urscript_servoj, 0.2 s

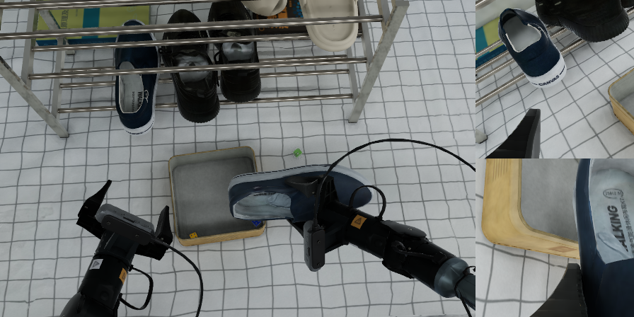R joints 35 84 -34 -49 -19 -21, 270 -28 139, 51 69 -52, 65 8 75, 75. L joints -17 41 -18 36 6 -16, 253 244 194, 90 -17 -41, -33 -87 -37, 99. Camera 12 74 1013, 36 0 -93, -1 -100 0
servoj([0.6165, 1.4605, -0.5956, -0.8581, -0.3262, -0.3732]) # right
rq_move(63) # right
servoj([-0.3004, 0.7152, -0.3106, 0.6232, 0.1130, -0.2726]) # left
rq_move(3) # left

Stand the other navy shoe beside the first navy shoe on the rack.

servoj([0.6082, 1.4524, -0.5909, -0.8365, -0.4063, -0.3707]) # right
rq_move(122) # right
servoj([-0.3911, 0.7928, -0.2785, 0.7604, -0.1203, -0.1403]) # left
rq_move(0) # left
